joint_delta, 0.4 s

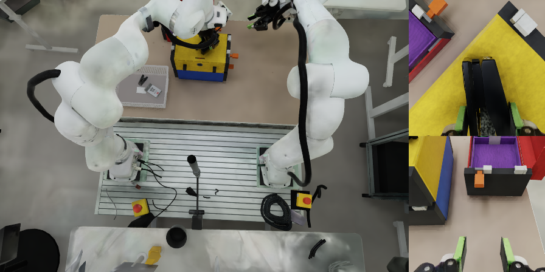R joints 21 15 -20 -108 60 112 -111, 621 -213 169, 6 77 -64, 100 -8 -1, 40. L joints -79 7 39 -104 -5 118 8, 467 -14 216, 10 -10 -99, -70 -72 0, 46. Camera -173 -29 1164, 22 1 -98, 4 -100 0

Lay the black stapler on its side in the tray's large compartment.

R500500500500500500500499 L498493502533506461495460
